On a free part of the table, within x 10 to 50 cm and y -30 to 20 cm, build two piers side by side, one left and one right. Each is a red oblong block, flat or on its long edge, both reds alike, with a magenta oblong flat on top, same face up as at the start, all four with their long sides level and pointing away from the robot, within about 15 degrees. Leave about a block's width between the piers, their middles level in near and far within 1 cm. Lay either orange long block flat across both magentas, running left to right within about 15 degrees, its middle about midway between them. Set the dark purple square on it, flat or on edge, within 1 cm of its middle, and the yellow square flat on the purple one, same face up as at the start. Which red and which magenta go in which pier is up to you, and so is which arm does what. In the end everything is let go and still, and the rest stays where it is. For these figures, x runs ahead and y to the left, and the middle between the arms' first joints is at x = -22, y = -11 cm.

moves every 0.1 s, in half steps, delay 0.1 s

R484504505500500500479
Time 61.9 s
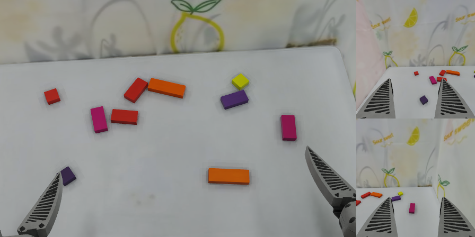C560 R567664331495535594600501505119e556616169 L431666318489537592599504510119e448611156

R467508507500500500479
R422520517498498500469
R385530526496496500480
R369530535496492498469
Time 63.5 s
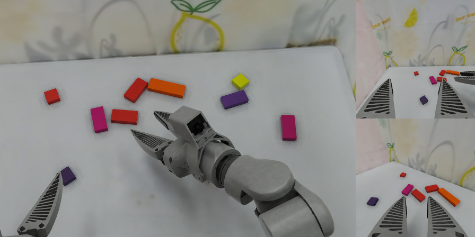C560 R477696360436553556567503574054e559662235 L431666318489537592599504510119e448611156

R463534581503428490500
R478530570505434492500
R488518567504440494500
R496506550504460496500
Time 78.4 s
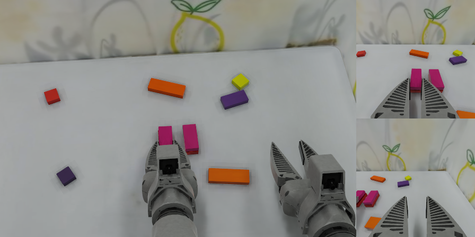C560 R551693345493551586600500508048e566643189 L490710354493557582600500509028e453660212

L499506506
L504502502
R485508493498500500522 L506502501
R471514487498502500522 L506502501
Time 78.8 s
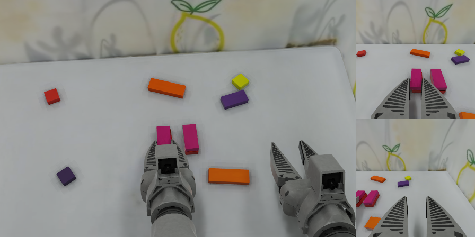C560 R550693345493551586600501508053e565643188 L489711355492557582600501509028e453661213

R434534472500510498533 L506502501500502498520
R403546462502516498523 L506502499500502498520
R397550457502516500533 L504484498500502498515
R411546462502516500524 L502466500
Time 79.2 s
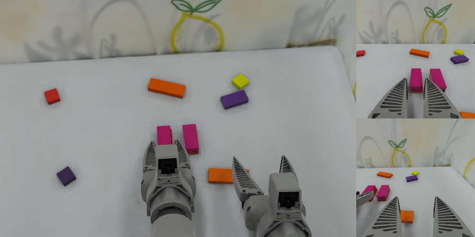C560 R535700339498551586600500502093e560640185 L489711355493557582600500508045e453661212

R442528479502510500513 L483428491
R469514491 L467396481502500500500
R488500501 L425422463
R494498501 L388464448506500501500
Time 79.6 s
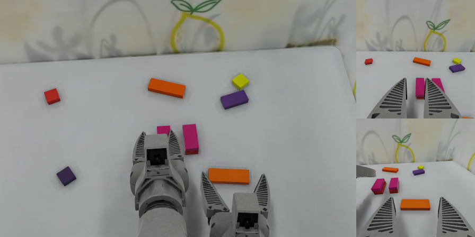C560 R524706334503550586600500497111e554638185 L483696353493556583600499508046e451659209

R498496504 L373492439
R500496504 L379498435506502503500
R500494504 L393500441
R500494502 L406504444502502500500
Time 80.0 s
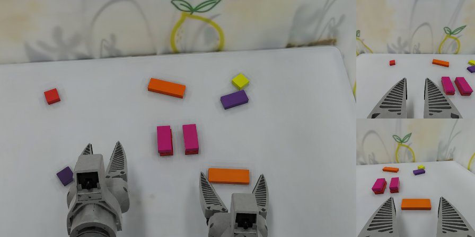C560 R524706334503550586600500496111e554638185 L457692343492552585600500509046e437651193

R498496502 L441502463
L474504476
L493500489
hold
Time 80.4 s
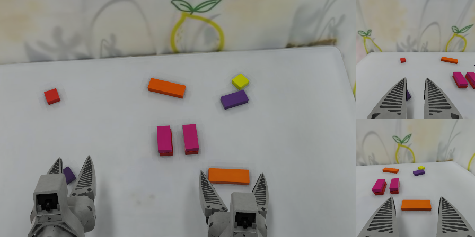C560 R524705335503550587600500496111e553639185 L446693337492552585600500509046e431643182

hold
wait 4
R501520516
R501540532
R501546530
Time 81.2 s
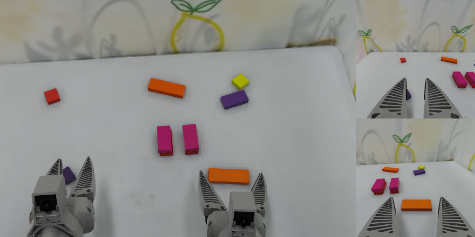C560 R524708336504550587600500496111e553640186 L446693336493552585600500508046e431642182

R498542520
R499528508
R502512504
R502504502500500502494
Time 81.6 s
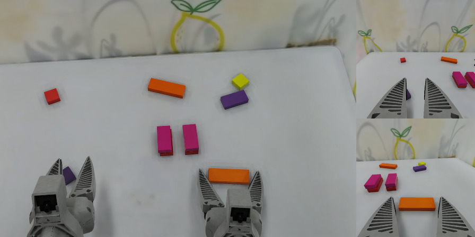C560 R524714339504550587600500496111e552643190 L446693336493552585600500508046e431642182

R502504500500500502494
R502504500500500500469
R502504500500500500473
R502484500500500500489
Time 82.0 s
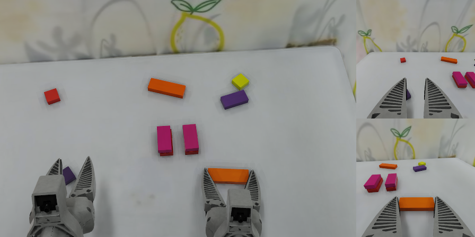C560 R524714340503549587600500496089e552643191 L446693336493552585600500508046e431642182

R502468500498500500490
R473438516498496500490
R443414533500492500490
R412436565502488500490
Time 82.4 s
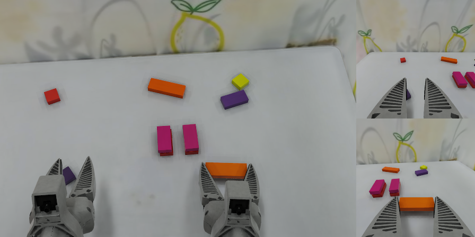C560 R520706342502550586600500498089e550644192 L446693336493552585600500508046e431642182

R393474583502486500490
R394504585502486500490
R407514578502488500490
R444520549500494500490
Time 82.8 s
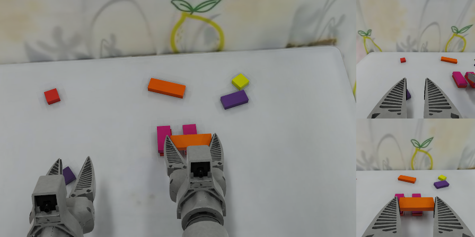C560 R502703356494550586600500507089e542650205 L446693336493552585600500508046e431642182

R472518524
R491510507e509510515
R500502504e511508507
R502496502
